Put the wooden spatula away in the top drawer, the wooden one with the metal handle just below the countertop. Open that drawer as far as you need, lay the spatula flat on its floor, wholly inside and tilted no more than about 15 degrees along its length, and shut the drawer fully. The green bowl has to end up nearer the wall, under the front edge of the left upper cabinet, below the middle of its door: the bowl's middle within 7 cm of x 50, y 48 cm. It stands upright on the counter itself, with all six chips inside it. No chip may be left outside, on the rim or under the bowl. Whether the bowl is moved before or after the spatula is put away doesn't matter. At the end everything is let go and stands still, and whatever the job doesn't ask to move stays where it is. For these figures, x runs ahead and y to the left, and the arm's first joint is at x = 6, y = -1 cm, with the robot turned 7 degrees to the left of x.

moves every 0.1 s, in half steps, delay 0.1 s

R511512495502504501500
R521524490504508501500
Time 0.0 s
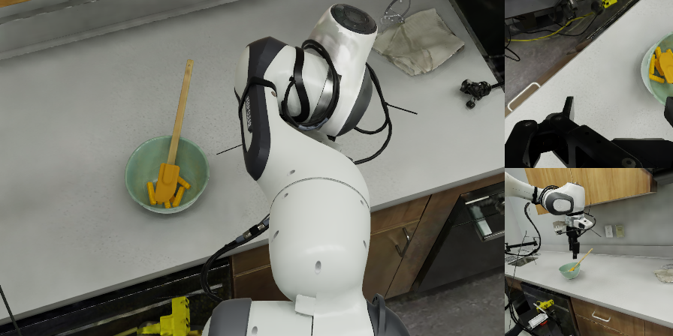C561 R511784405472595490410477537088e516692295

R550554481509520501488
R575578469513530502488
R591596456518538503482
R597604448522540503491
R593608447524540504483
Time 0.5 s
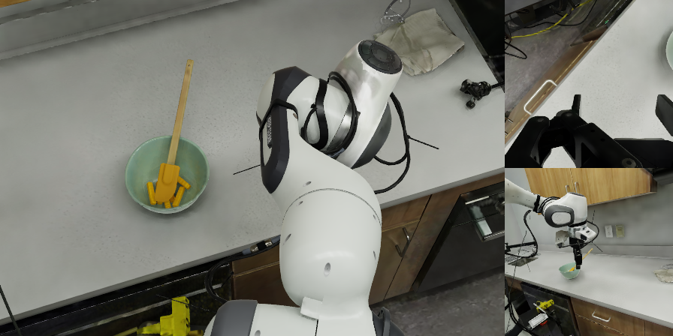C561 R523797403471596499417476550070e516693293

R588608451524540504491
R582612459525542503483
R580618466525542503491
R576626475524540512486
R577634480521538522493
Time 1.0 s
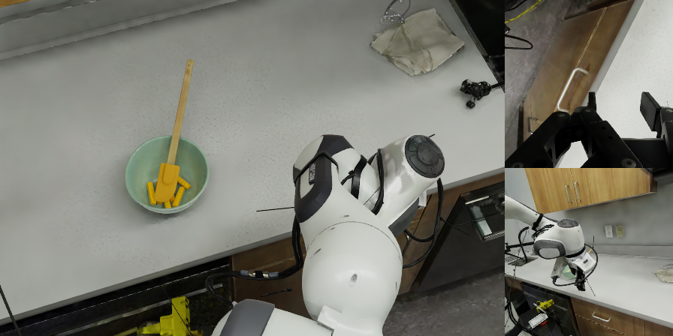C561 R540818395472594521434465566047e518693292

R575644491522536532489
R579652502520536534494
R581654513519534533491e543538781
R582654525519530533495e539572805
R577634529514522522495
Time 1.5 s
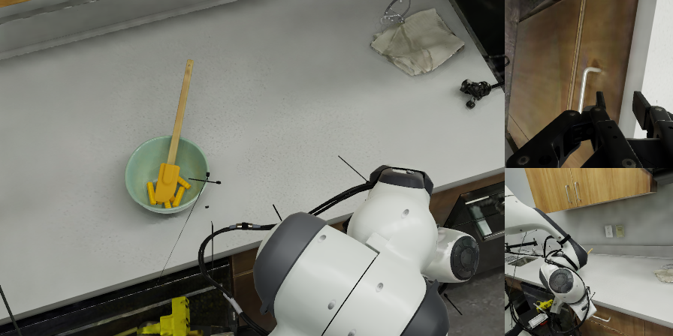C561 R549840392458579545465440572031e529693315

R567616522508514513500
R545580516503506507500
R527546517
R517518517
R512502518
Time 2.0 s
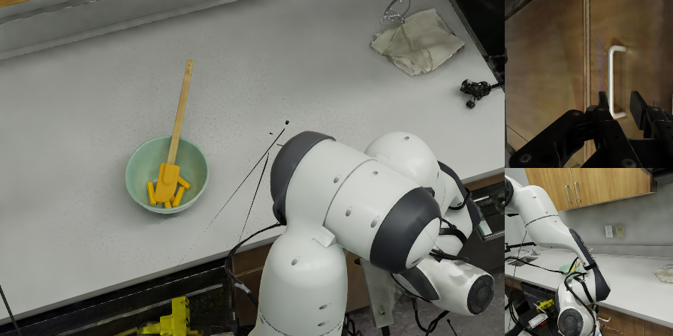C561 R557857393455574551477436573028e533703346

R510496517506500499500
R508496513
R506498509
R504500505
hold
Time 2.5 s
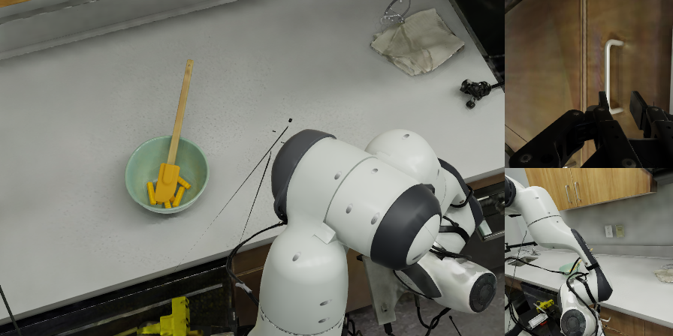C561 R558856395456573552476434572028e533704347

hold
hold
hold
hold
R497508505
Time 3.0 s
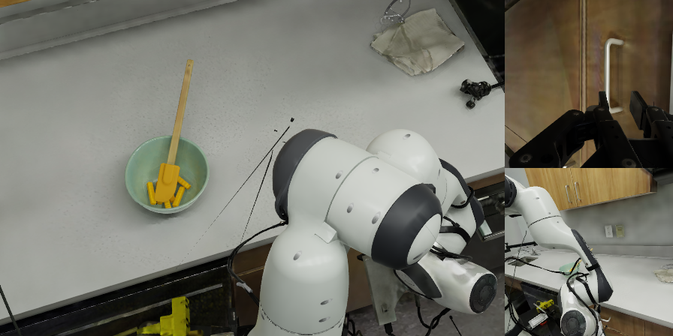C561 R558857395455573552476434571028e533705347

R492514509
R481530521
R472544529
R468556536
R465564539
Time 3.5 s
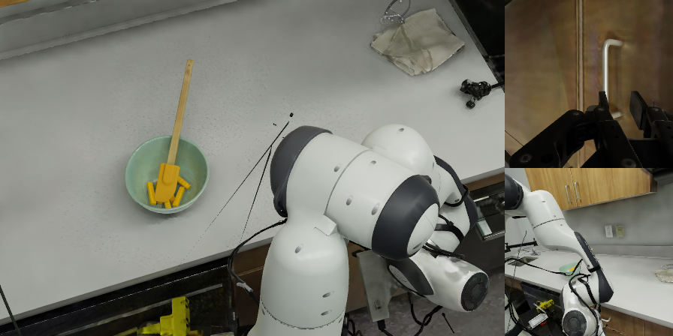C561 R555860399456572554477433571028e533707351

R472560534
R476552527
R482540522
R486532520
R493520514
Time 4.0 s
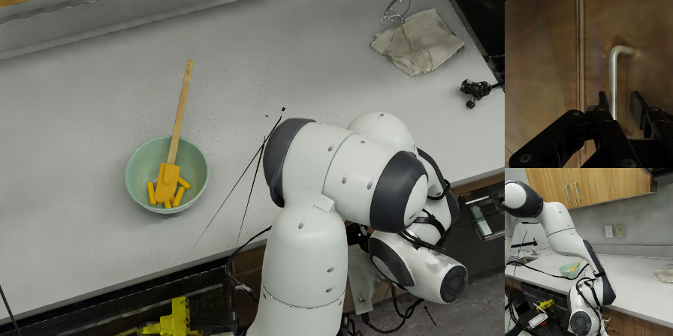C561 R549869405455572553477433571028e532714360

R497510508
R502502501500500497472
R501498498500500497472
R502494497498500499476
R501494496498500499485
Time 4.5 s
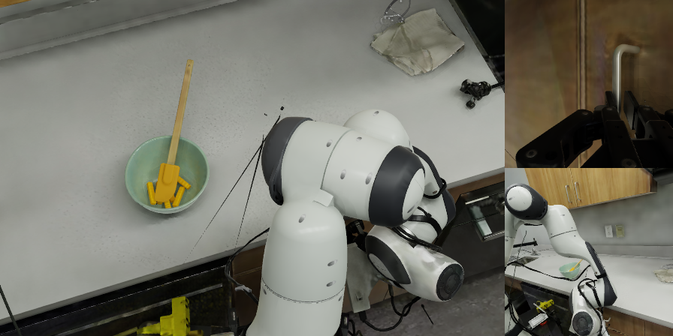C561 R549872406455572553477434571012e532716363

R504492488498500499491
R507492476497500498491
R517492448492500497491
R527492419491500496491
R526492421491500496491
R532492401486500495491
R536492389485500494491
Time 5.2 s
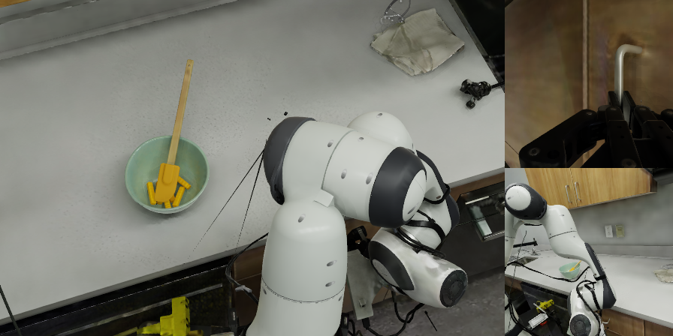C561 R551872401456573552476435572009e532716362

R532492401485500494491
R535492393485500494491
R536492389483502493491
R531492402485502494491
R533492396483502493491
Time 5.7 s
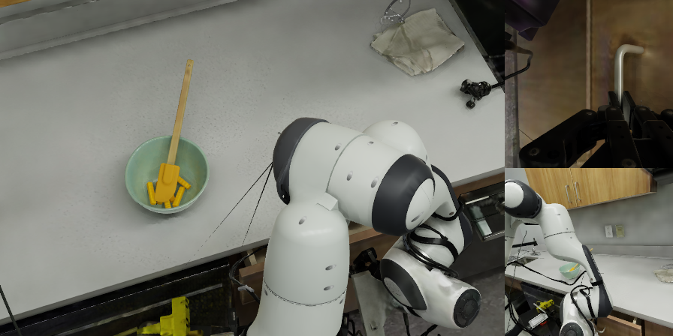C561 R555872388456576548475439575009e535715360

R535492390483500493491
R532492405484500491491
R529492413486502493491
R526492421486502493491
R524492427486500493491
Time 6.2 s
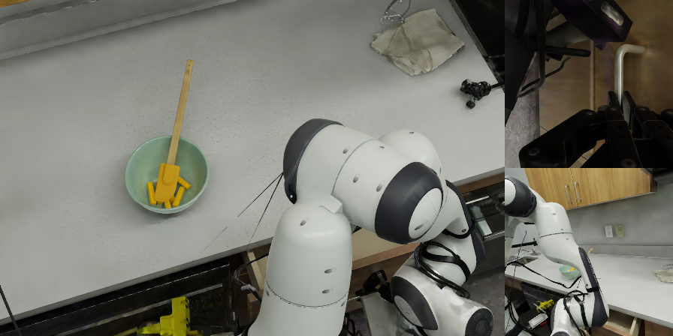C561 R559872375458579544474443578009e537713358

R523492428486500493491
R518492442487500494491
R516492453489500495491
R512492462491500496491
R510492468491500496491
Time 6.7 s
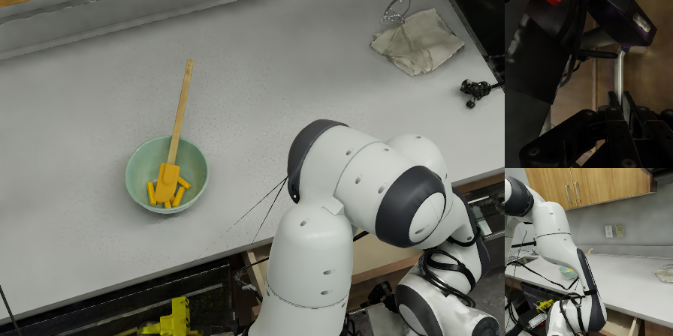C561 R561872369458581541474446580009e538713357

R507492476492500494519
R505492482492500494519
R502492490492502497518
R496488502496502499509
R494482505
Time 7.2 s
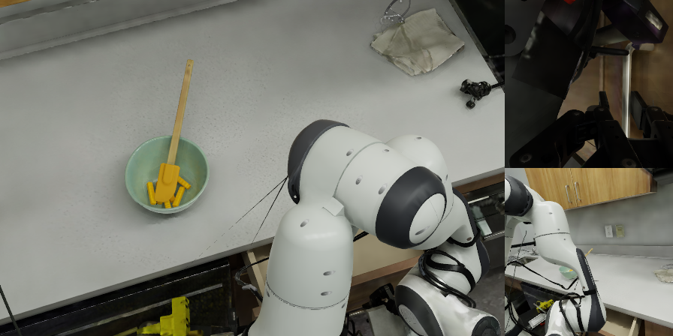C561 R563873367461583539472449581027e538713356

R494478505
R497464500
R501452498
R502430497
R501412496
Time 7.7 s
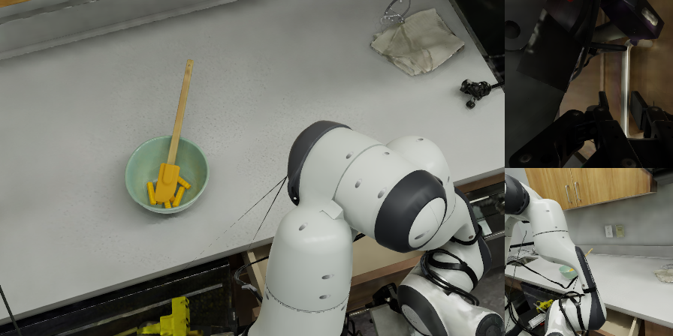C561 R564871366461584537472450582028e538710354

R493424500
R485442507
R477464508
R478480504
R480488501
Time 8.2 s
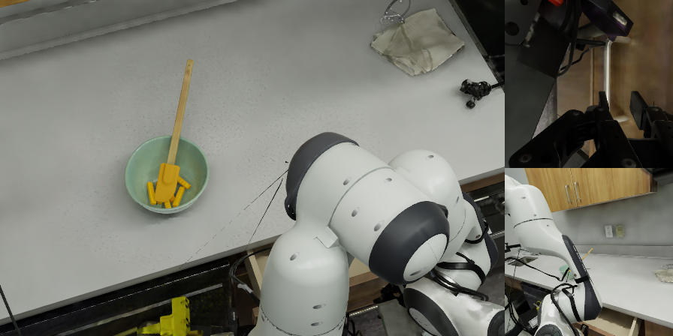C561 R566862366461584539473449582028e536703343

R483490500
R486490502
R492492504
R498494503
hold
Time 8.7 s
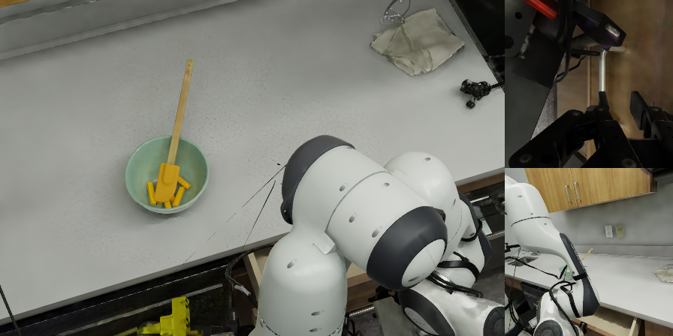C561 R564861366460584538473450582028e535702341

hold
hold
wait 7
R502484501499494494500
R502468501497490491500
R499420512496478478500
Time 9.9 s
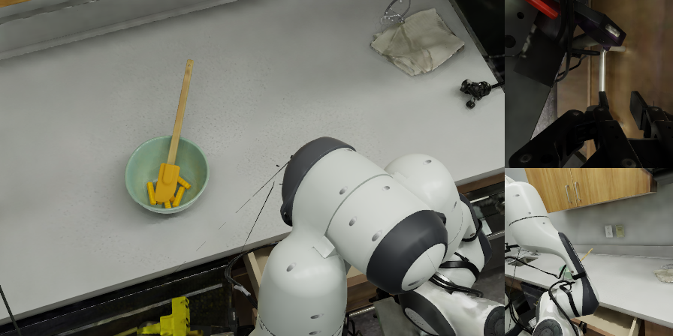C561 R564860365461585536471451582028e534700337

R491376523497470469500
R471340548501462460500e443454151
R456314570508458454500e400480153
R447314580513438453500e390500207
R447320580514420451500e388514269
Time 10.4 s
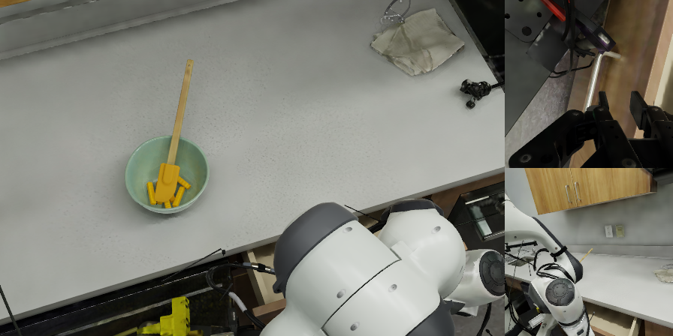C561 R562845367466592519446465577028e530693309

R439344574510408458500e411520341
R426378561504404469500
R420412556496402478506
R416430561491400482506
R414438572488396482506
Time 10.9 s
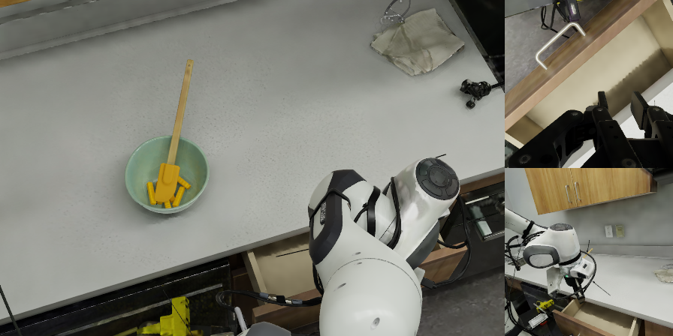C561 R550819382483598510406481530032e518695282

R413440576487394481500
R415442577487394481500
R416444578484394481500
R417448581482394480500
R417452584483394479500
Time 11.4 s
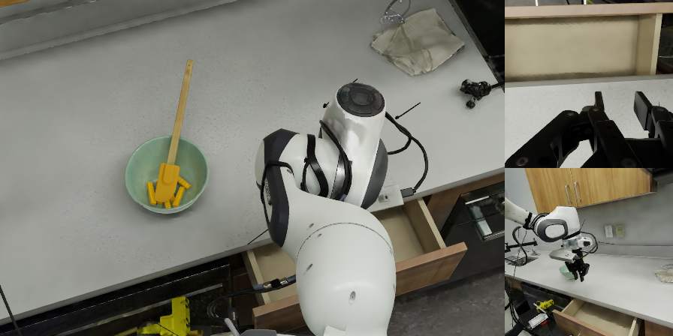C561 R532807395495600499406495466035e521694287

R417456588483394479505
R414460589482394477505
R413466590482394477505
R412470592482394477500
R413476590487396476500
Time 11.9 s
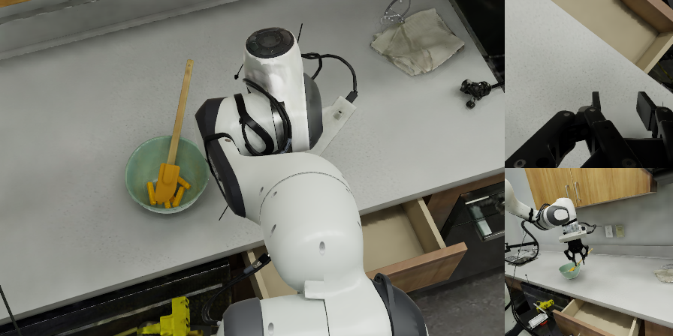C561 R516797410513599498447505415041e520692299

R414478589493396475500
R413482586497396476500
R412486588500396478500
R411490589502394480500
R409494588502394480500
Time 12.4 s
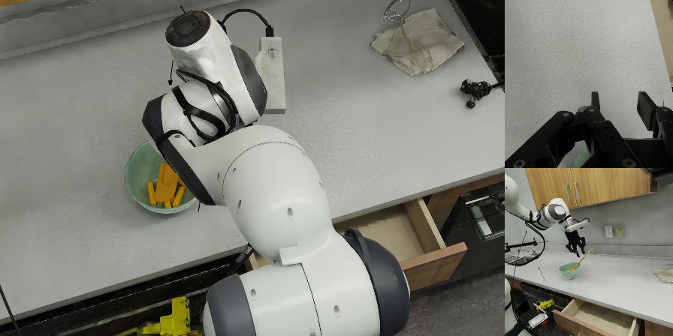C561 R500792425526596513512510401042e516691308

R408498590502396480500
R406502590503396478500
R403504591503396478500
R403506591504396476500
R405508587503400478500
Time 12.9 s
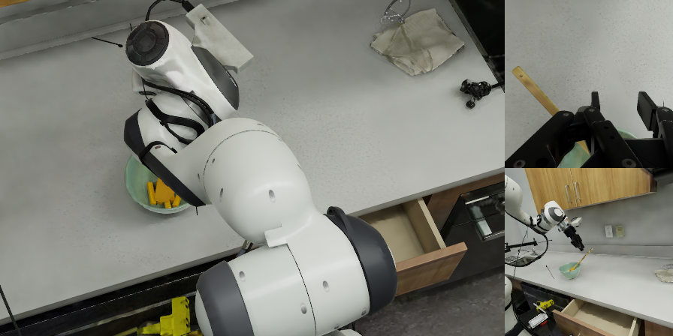C561 R485789440522590536571510431042e514692314

R410508584503404478500
R428510569503424482500
R445510554500444486500
R467512538500466490500
R477510526499480494500
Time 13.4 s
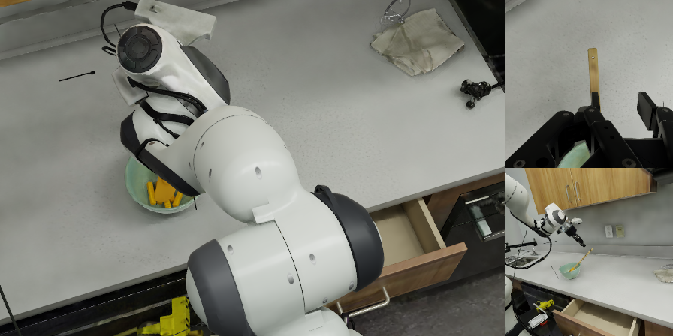C561 R473789452510587549596503474042e511693320

R486510517498490496500
R489510512497494498500
R489510512497494498500
R490512510497496498500
R492512509
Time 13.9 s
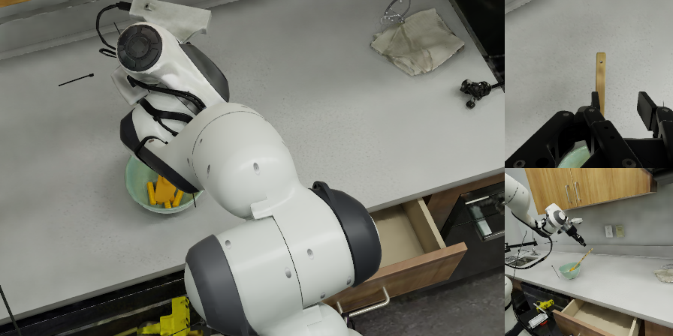C561 R472789454509586549598501479042e511693322

R493510507
R495506504
hold
hold
R501498496
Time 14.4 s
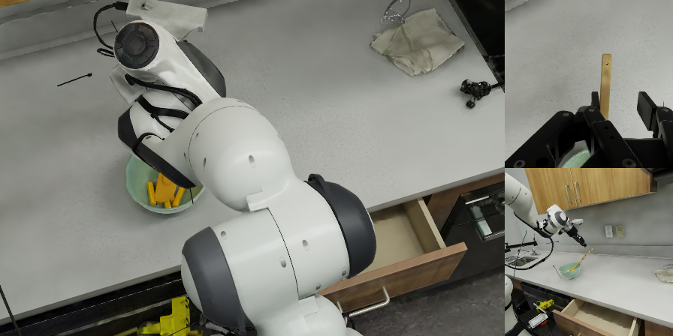C561 R470790455509587549598501480042e510694324

R502498494
R502498494
R502498494
R502498494
R502498494
R502498494
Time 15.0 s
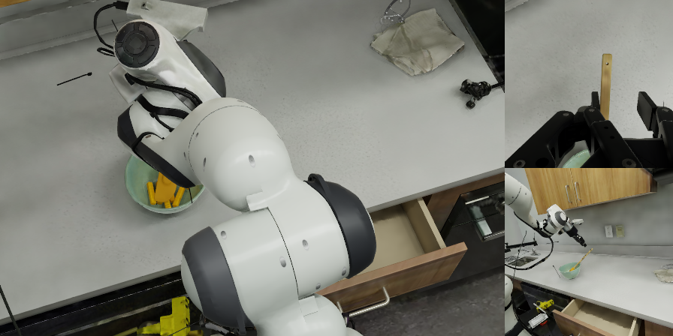C561 R470790455509587548598501480042e510694325

R501496496
R503504500
R504512505
R506532516
R506550526
R508570537
R506578548
R505570549
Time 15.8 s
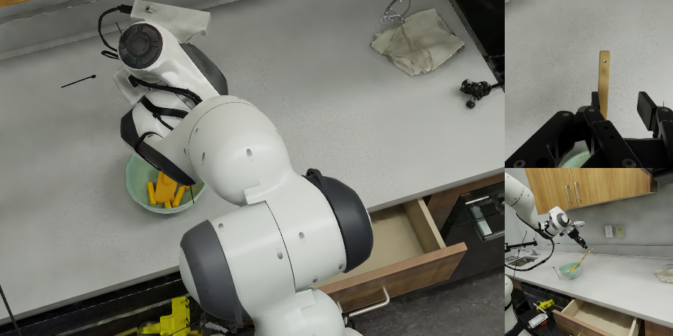C561 R472796456510588547598500479042e509695327

R503556548
R501544544
R499538540506500502500
R499526533506500502500
R498518528506500502500
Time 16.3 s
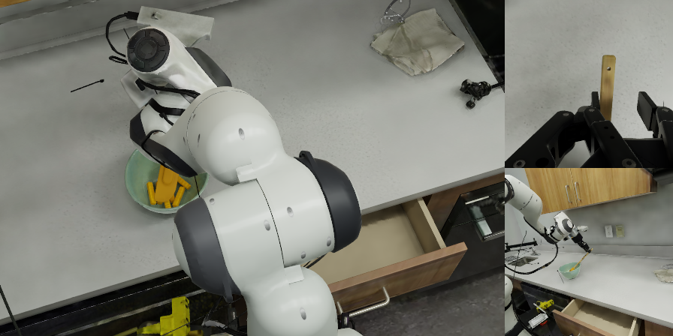C561 R473805460510588546598500480042e507697335

R497510522506500502460
R497506518506500502460
R497506518506500502461
R498506513504502501471
R497504508502502501480
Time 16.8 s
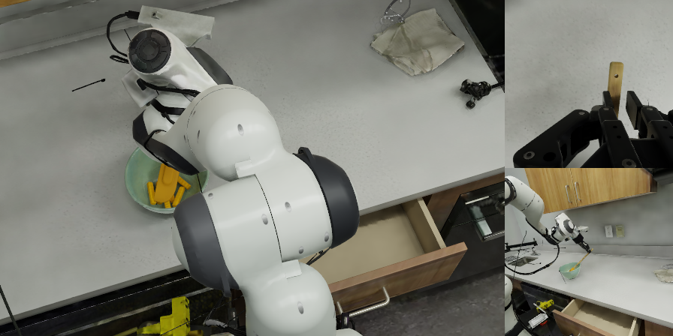C561 R473805462509587548598500480015e506698336

R498502503502500501490
R496492502
R497482500
R499464502
R500446503
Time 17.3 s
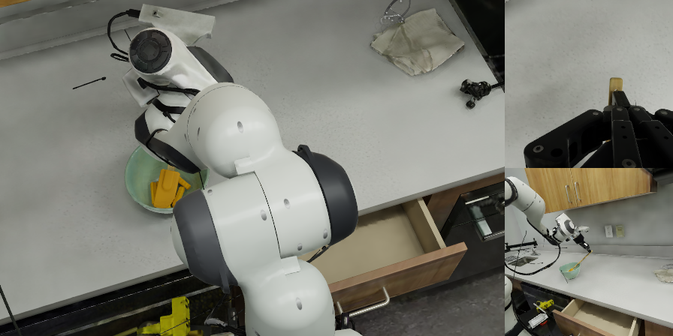C561 R473805464509587549598501480000e506698337

R508418503
R516392499
R519376497
R521370495494498498500
R514408488494498498500
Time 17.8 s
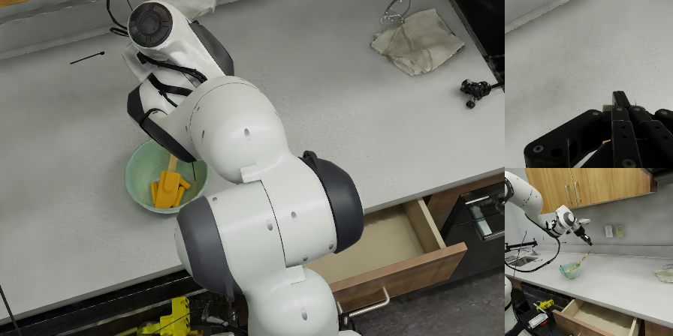C561 R475790469509586551598502479000e508697334

R508448481493498500500
R502484477493498500500
R499500477492498501500
R499502477492496501500
R498502479493496500500
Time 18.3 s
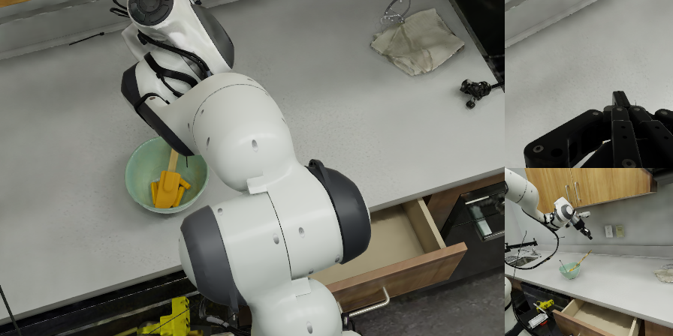C561 R476781470510586551598502479000e509696330

R499500480493498500500
R499496484
R501494488
R502494494
R502498497
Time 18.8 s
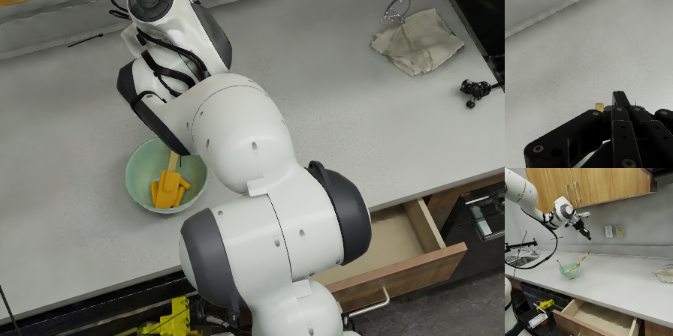C561 R476781467509587548598501480000e509695330

hold
R501504498
R501504498
hold
hold
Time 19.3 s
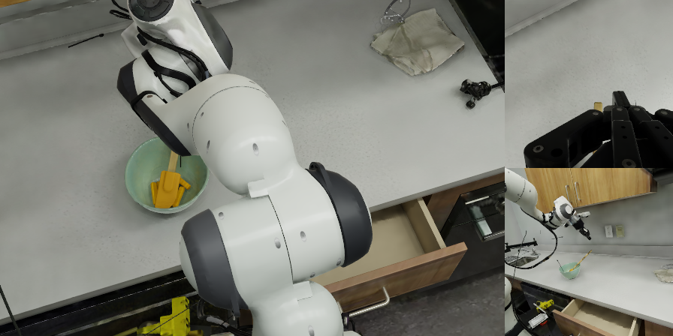C561 R476781467509587548598501480000e509695329

hold
hold
R496508492500498500514
R493516485500498500506
R485534470497496500520
R480544462496496502512
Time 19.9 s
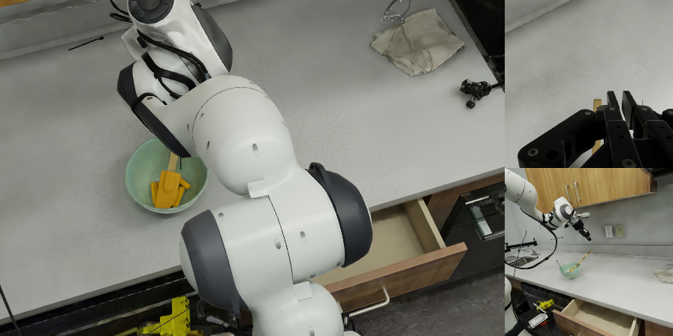C561 R476782466509588547598500480010e509695329

R479544461498496503514
R481540465498496503524
R482532470499498504519
R484524474499498504515
R485518480500500503506
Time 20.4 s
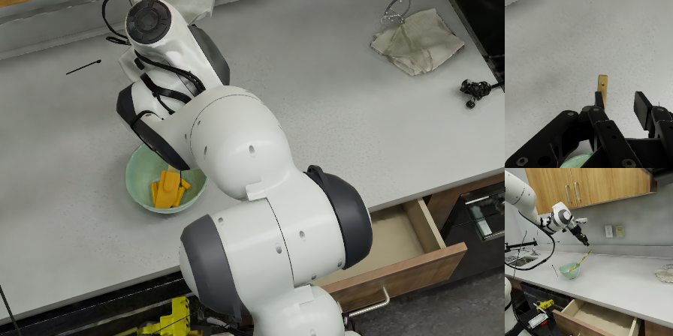C561 R473791459508590544599500483039e509695328

R487514484
R486512485502500504500
R486512488
R486512488
R488510489500500503500
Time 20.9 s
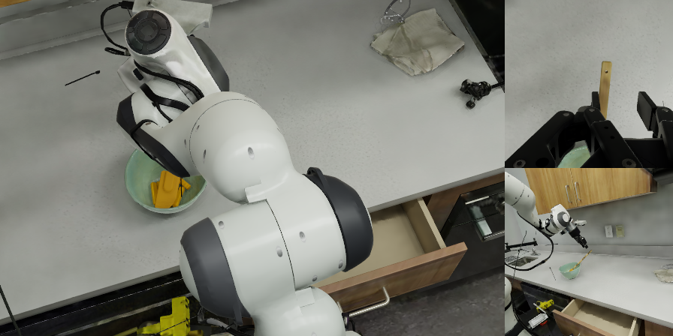C561 R472794456507590543599500485042e509694327

R487504494
R490500498
R490498500
R493498500
R493498500
R493498500
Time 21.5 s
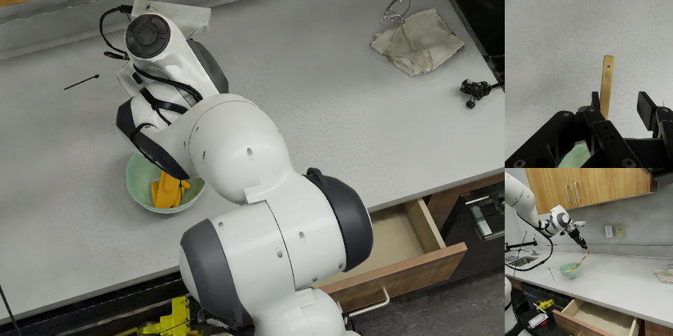C561 R471795455506590542599500485042e509694327

R494500501
hold
hold
hold
hold
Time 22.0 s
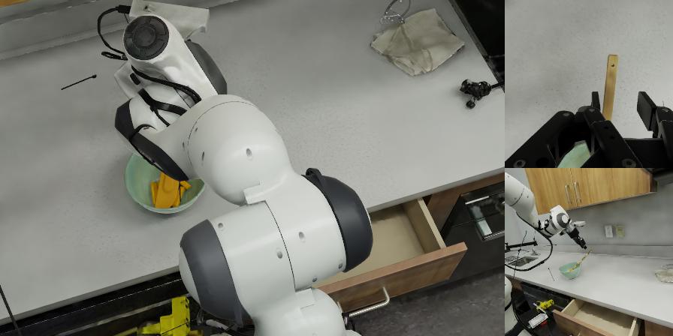C561 R470795455506590543599501485042e509694327

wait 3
R499508504
R501514508500502500500
R503534517500504500500
R503550527501506498500
R502566536501506498500
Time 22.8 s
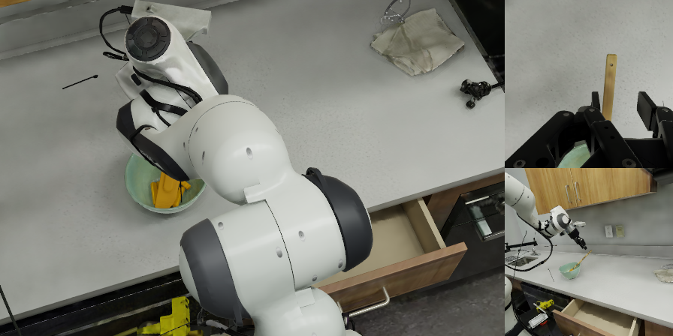C561 R471796455506590543599502483042e509695328

R502574543501508498500
R500564542
R500552542
R500538542
R500532542
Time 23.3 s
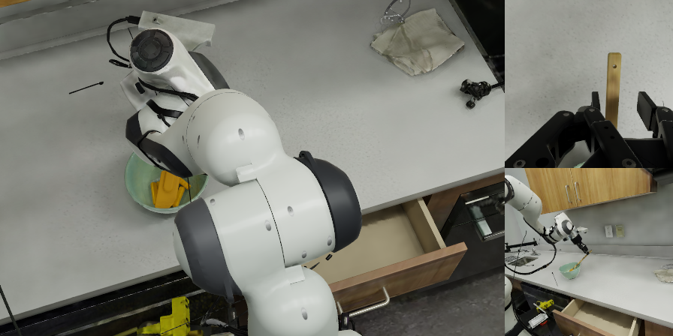C561 R471807457507590542598503479042e507697335

R500522534
R498514530
R499506526502498497460
R498502523502498497460
R500500522502498497462
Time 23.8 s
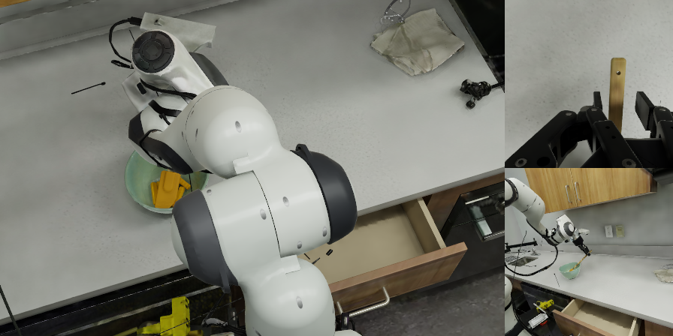C561 R471810459507590542598503479033e506699338

R501500520501498496471
R500500517501500496481
R500502514501500496486
R502494514500500497486
R502488514500500497486
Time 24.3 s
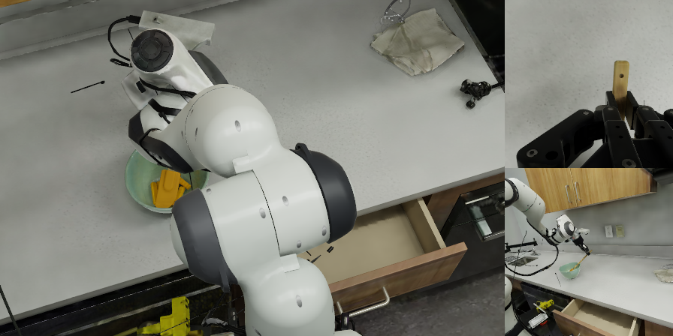C561 R471810460507590543598502479013e506699338

R504466512
R508446510
R515414496
R521388480
R524372466
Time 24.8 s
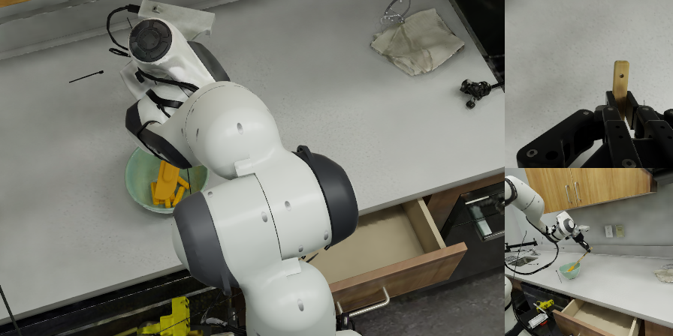C561 R472803463507589544598502479013e506698336

R526366455
R520406460
R513448470494496498490
R508486479494496498490
R506506485494496498490
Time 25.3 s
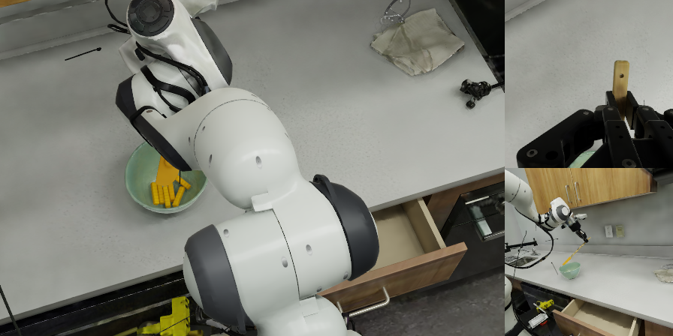C561 R475783459508589545598502478013e510694324

R505510486494498498490
R504508488494498498490
R503504492
R502500494
R501498498
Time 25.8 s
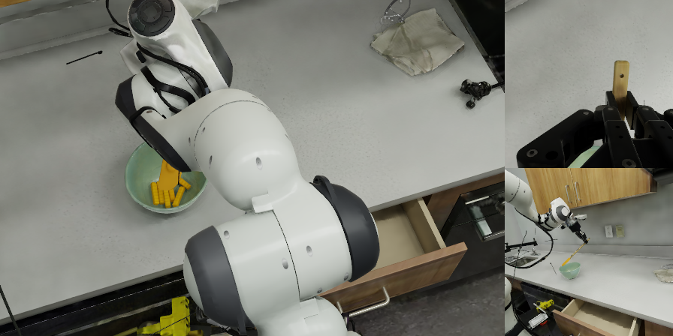C561 R475784457508590543598501479013e510694324

R501496498
R500496500
R500494500
R500496500
hold
hold
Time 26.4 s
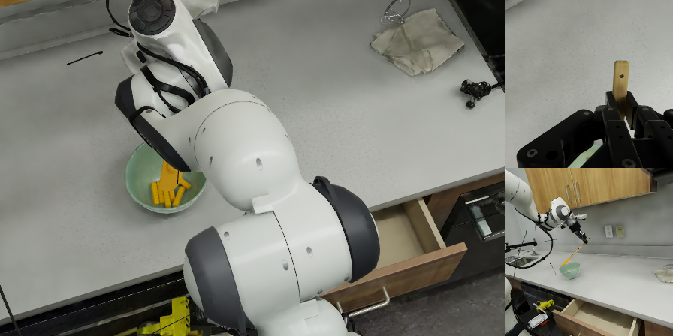C561 R476784457508590543598501479013e511693323

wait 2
R508496491502504501490
R518494481503510500490
R539488461506522499490
R556484441507532497490
R559484439509532497490
R562482431509534497490
